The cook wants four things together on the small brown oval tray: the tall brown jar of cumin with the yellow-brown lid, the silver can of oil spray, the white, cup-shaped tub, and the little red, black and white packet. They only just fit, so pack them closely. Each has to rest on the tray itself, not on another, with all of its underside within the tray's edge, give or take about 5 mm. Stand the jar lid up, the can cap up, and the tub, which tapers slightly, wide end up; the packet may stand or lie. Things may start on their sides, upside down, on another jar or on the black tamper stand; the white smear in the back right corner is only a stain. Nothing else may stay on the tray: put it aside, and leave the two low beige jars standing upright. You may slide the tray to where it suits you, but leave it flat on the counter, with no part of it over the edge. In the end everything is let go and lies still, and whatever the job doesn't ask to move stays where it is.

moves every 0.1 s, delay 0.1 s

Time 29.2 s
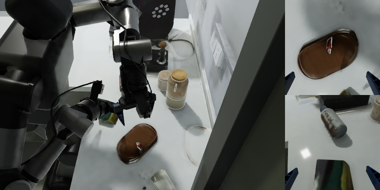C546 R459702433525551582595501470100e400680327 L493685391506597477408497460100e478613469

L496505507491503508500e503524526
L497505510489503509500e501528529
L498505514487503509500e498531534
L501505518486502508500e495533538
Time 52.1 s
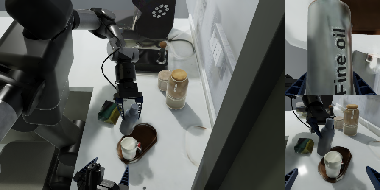C546 R474678343527526593596500472100e412615300 L487699403510554417594523526060e451658523

L494499486499509488490e504504494
L495499488499508489490e504504494
L496498490499506491490e503503495
L496499492500504493490e502502496
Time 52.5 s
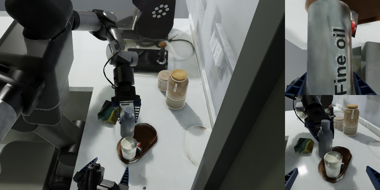C546 R474678343527526593596500472100e412615300 L484698398509551415599508515060e453659520

L497499494500503495490e502502497
L498498495499502497490e501501498
L499498497e501501499
L500499498
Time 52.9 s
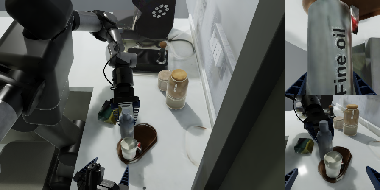C546 R474678343527526593596500472100e412615300 L483698396509550414599500511059e453660519

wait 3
L500502496
L501506494
L500508493
L500509493
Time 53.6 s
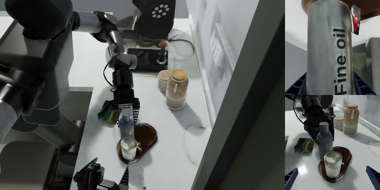C546 R474678343527526593596500472100e411615300 L483700395509550414599500510059e453661518

L500509495
L500509497
L500508499
L499507499
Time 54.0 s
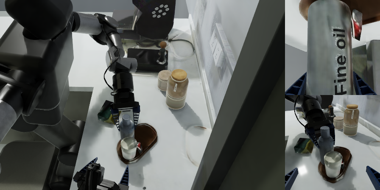C546 R474678343527526593596500472100e411615300 L484703393509550414599500510059e454663516

L500505500
L499504500
L500502500500500500517
L499501500500500500517
